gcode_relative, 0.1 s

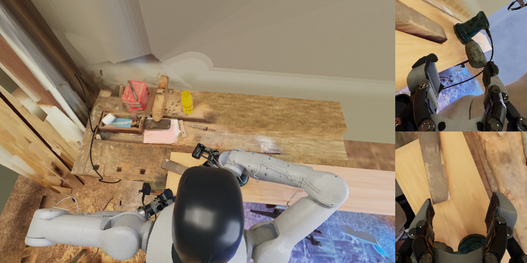R 351 -11 183, 24 53 -81, 92 -39 1, 81. L 164 134 124, 61 -79 -8, -43 -41 81, 62. Camera 71 17 1153, 41 2 -91, 8 -100 2

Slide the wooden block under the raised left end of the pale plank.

T1 G91 G1 X-1.2 Y13.3 Z-5.8 A-0.5 B0.3 C0.5 S80.1
T2 G91 G1 X-3.3 Y3.5 Z-3.7 A-2.5 B1.5 C2.5 S61.6
